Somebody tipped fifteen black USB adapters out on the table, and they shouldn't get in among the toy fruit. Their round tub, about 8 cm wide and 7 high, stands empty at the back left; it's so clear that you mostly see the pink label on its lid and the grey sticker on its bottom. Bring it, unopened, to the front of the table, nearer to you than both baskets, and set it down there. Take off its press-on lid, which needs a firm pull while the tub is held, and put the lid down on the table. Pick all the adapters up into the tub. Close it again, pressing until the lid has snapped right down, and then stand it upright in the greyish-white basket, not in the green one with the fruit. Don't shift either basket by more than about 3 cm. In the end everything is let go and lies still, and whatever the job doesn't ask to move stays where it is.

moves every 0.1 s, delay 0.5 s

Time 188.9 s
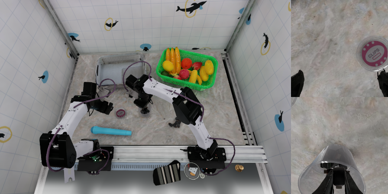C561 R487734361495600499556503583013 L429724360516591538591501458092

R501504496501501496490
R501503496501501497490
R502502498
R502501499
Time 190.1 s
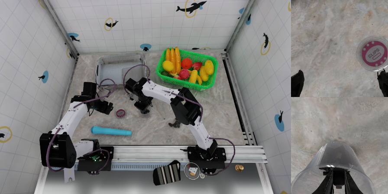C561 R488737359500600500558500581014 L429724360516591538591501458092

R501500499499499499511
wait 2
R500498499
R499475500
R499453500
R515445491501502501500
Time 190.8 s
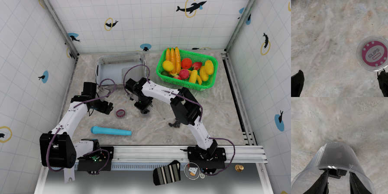C561 R488738359500600500558500581026 L429724360516591538591501458092

R535450478500505501500
R562472462499507499500
R573484457500509501500
R573498459503511503500
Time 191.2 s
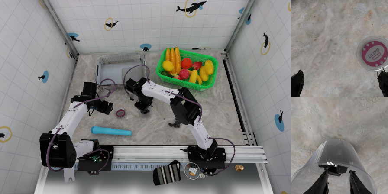C561 R488736359501600499558500581026 L429724360516591538591501458092

R565508469506512507500
R544524483507512508500
R527535494508512508500
R505535506508509509500
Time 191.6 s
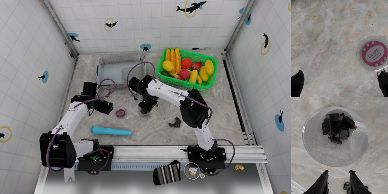C561 R500726350505600496560500580026 L429724360516591538591501458092

R495529512508507509500
R488513517509505510500
R488505517508504509500
R491501513506504507500
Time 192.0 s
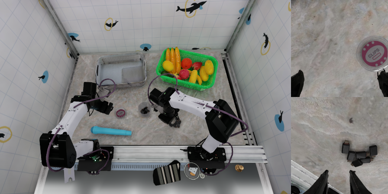C561 R526733333508599492567500574026 L429724360516591538591501458092

R495501510504504505500
R497500508504504504500
R497500508503504504500
R498500506503503503500
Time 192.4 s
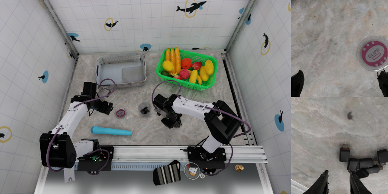C561 R526740333505600495569500572026 L429724360516591538591501458092

R498499505502502503500
R498498502
R499497502
R499497500
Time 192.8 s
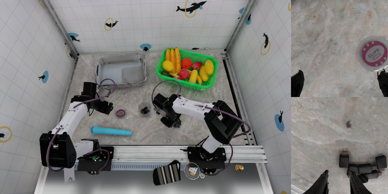C561 R525740335503600497570500571026 L429724360516591538591501458092

R499497500
hold
hold
hold
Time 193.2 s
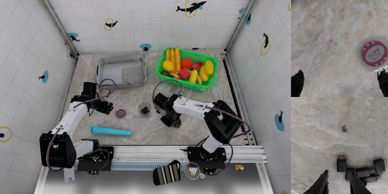C561 R525741336501600499572500570026 L429724360516591538591501458092

R502507501500491500508
R505515503500482500508
R505517502500483500500
R501514502500487500500
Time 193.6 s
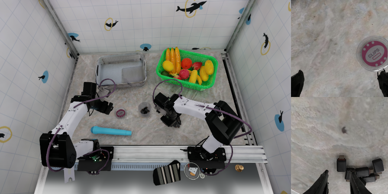C561 R524740337500600500572500570026 L429724360516591538591501458092

R498511502500492500500
R498512502500494500500
R500514500499495499500
R500515500499496498500
R500512500498497498500
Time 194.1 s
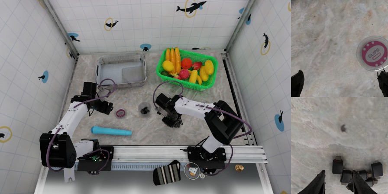C561 R526743337500600499565500576033 L429724360516591538591501458092

R500510500498497498500
R501508499498497498500
R501508499498497498500
R501508499498497498500
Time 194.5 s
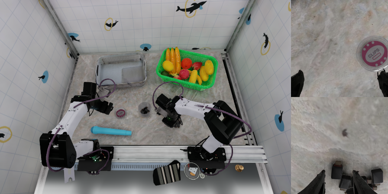C561 R526744337499600501563500578033 L429724360516591538591501458092

R501508499498497498500
R501506499499497498500
R501503499
hold
hold
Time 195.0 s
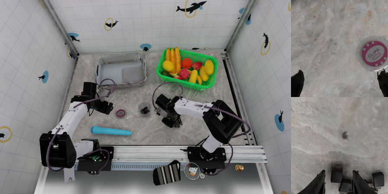C561 R525745338499600501562500578033 L429724360516591538591501458092

hold
R500501499500500500472
R500500499500500500472
R500500500500500500488
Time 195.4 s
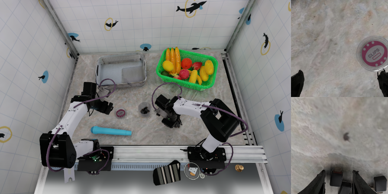C561 R526747337500600500561500580033 L429724360516591538591501458092

R500500500500501500492
R500500500500501500491
R500500500500500500492
R500479500
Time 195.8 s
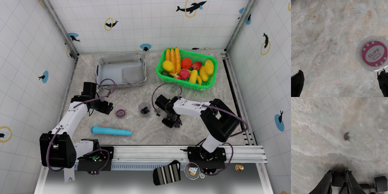C561 R526747337500600500560500580016 L429724360516591538591501458092

R500459500
R493434503500505500490
R485415507501510501490
R467430513500515500490
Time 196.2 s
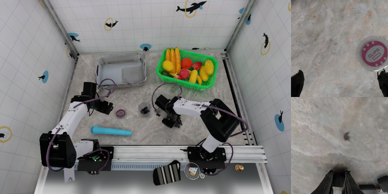C561 R526747337500600500560500580015 L429724360516591538591501458092

R454454513497517497490
R444483514494518494490
R439499518493519493490
R443505519495520495490
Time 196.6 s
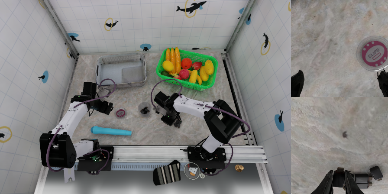C561 R523737340499600501561500579015 L429724360516591538591501458092

R445506519497521497490
R468517508497520497490
R487529499497520497490
R501530492497515497490
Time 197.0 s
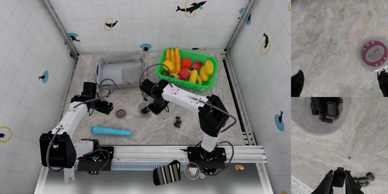C561 R501724350498600502572500569015 L429724360516591538591501458092

R499528495499510499490
R495517498500506501490
R493510500501504501490
R493504499
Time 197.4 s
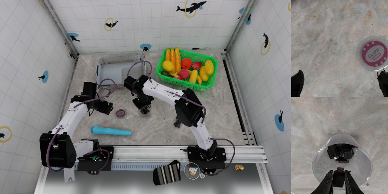C561 R487729357499600501582500558015 L429724360516591538591501458092

R495503498
R496503497
R496503497
R497503497
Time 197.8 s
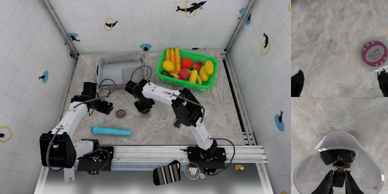C561 R489737356502600499587499550015 L429724360516591538591501458092

R498502499
hold
hold
hold
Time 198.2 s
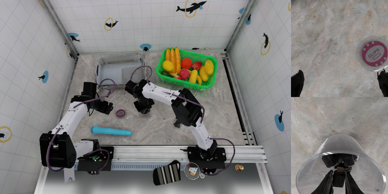C561 R488737356501600499587500549015 L429724360516591538591501458092

R499498501
R499498501
hold
hold
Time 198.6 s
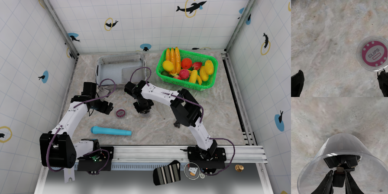C561 R488738355501600499588499548015 L429724360516591538591501458092

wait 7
R501500500500500500514
R501500500500500500509
R501500500500500500506
hold
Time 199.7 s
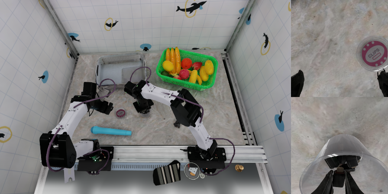C561 R487738355501600499588499548015 L429724360516591538591501458092

hold
hold
hold
R501480500
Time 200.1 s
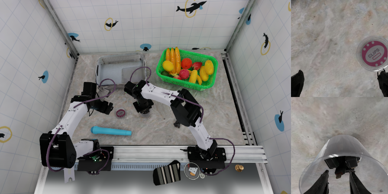C561 R487738355501600499588499548023 L429724360516591538591501458092

R501459500
R517448493500504500500
R538449483499509499500
R568468470497514496500
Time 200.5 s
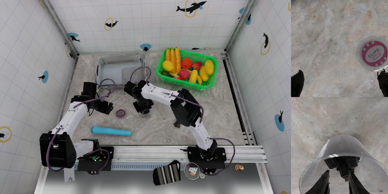C561 R487738355501600499588499548023 L429724360516591538591501458092

R584482465497516497500
R589496467498518498512
R583504472500518501512
R573509475503518503507
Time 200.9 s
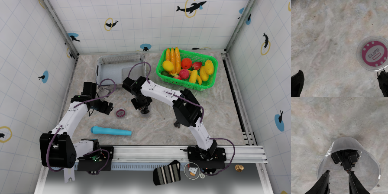C561 R486729356498600502588501547023 L429724360516591538591501458092

R570512476504517504500
R552524484504517504500
R535536491504516504500
R514537499504511503500
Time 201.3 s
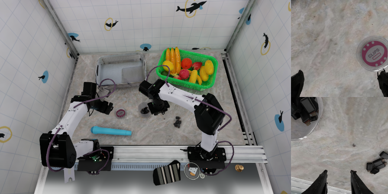C561 R512725344504600496594497534031 L429724360516591538591501458092

R503531504504507504500
R496515508505504504500
R497508507504503503500
R500505504502503502500
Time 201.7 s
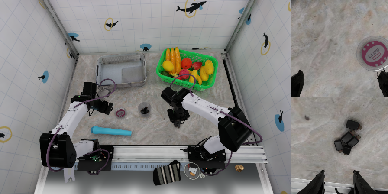C561 R536732335504600496599497515035 L429724360516591538591501458092

R503504501
R504504499
R504504498
R504503498
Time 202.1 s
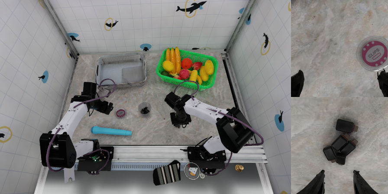C561 R537739335501600499599499511035 L429724360516591538591501458092

R502501500
hold
hold
hold
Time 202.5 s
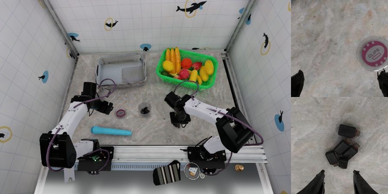C561 R536739336501600499599499510035 L429724360516591538591501458092

hold
R501503500500499501494
R502506501501499501494
R501508501
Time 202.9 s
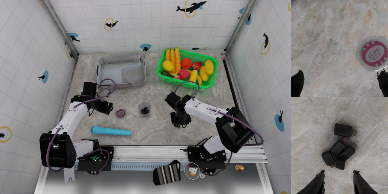C561 R537740336501600499600499509035 L429724360516591538591501458092

R499508502
R498507503
R498508503
R498509502
R499510501
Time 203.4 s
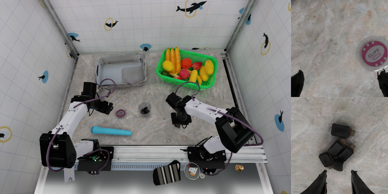C561 R538741335501600499600499508030 L429724360516591538591501458092

R499511500
R500511500
R499509500
R499506500
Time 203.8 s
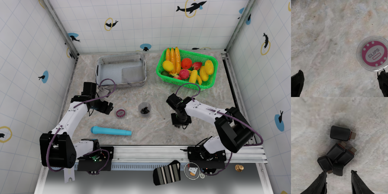C561 R538743336500600500600500508029 L429724360516591538591501458092

R499505500
R500505500
R500505499
R500505499498498499500
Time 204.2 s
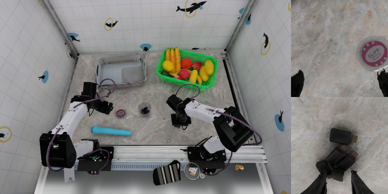C561 R538745336499600501600501508029 L429724360516591538591501458092

R500504499
R500504499
R500504499498498499476
R500504499498498499476
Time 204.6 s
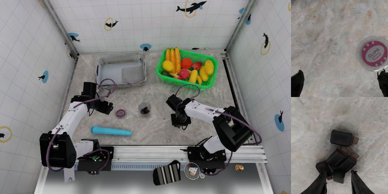C561 R538746336499600501600501508029 L429724360516591538591501458092

R503505498498499497489
R503504499499499497492
R503504499499499497492
R503504499499499497492
R503504499499499497490
R503504499499499497490
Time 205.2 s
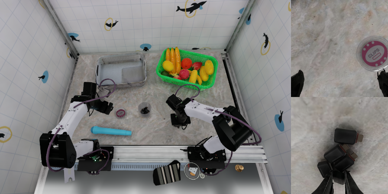C561 R537746336498600501600502508014 L429724360516591538591501458092

R503504499499499497490
R503504499499499497490
R503504499499499497490
R503504499499499497490
R503504499499499497490
R503504499499499497490
R503484499499499497490
R503464499499499497490
R498440501499503497490
R492421504500507498490
R473432510499511498490
R459454510496513496490
R446481512493514494490
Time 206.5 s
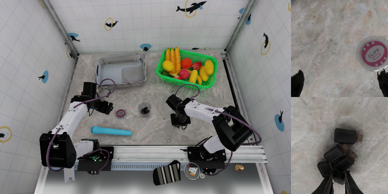C561 R537745336498600500600502508014 L429724360516591538591501458092

R440496516493516493490
R437497520496518495490
R434495523498518497490
R440500521498518497490
